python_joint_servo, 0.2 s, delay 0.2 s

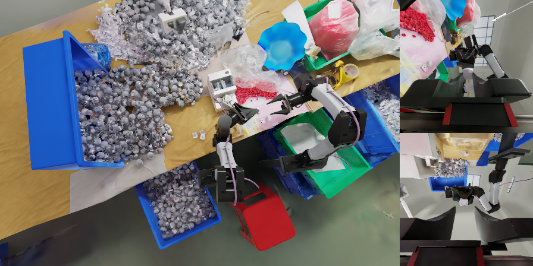R joints 1 105 71 -73 -66 69, 279 -56 196, -13 91 -39, -99 -16 -4, 49. L joints -9 75 23 48 51 -85, 274 29 215, 49 -87 -5, 0 -5 100, 24. Camera 67 323 1117, 16 -2 -99, -16 -99 0
right.servo_j([0.015, 1.836, 1.247, -1.283, -1.152, 1.198])
right.gripper.move(0.049)
left.servo_j([-0.156, 1.315, 0.400, 0.839, 0.895, -1.490])
left.gripper.move(0.024)

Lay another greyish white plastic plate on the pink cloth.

right.servo_j([0.067, 1.791, 1.196, -1.181, -1.213, 1.362])
right.gripper.move(0.048)
left.servo_j([-0.219, 1.354, 0.366, 0.954, 0.826, -1.560])
left.gripper.move(0.014)
